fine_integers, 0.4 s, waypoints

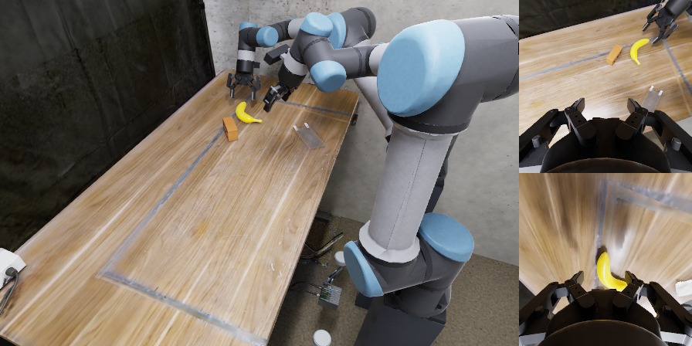R 764 -404 57, -6 42 -90, -99 -13 1, 85. L 500 -83 250, 40 -13 -91, -31 -95 -1, 85. Camera 191 826 790, 28 -70 -65, -93 -37 0
76359,-40379,5650,-21131,18616,4835,8460,49989,-8272,25049,29712,-4747,6543,8453

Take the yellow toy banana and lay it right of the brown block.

76645,-41666,8642,-21164,18607,4682,8480,49988,-8270,25062,29712,-4747,6527,8490
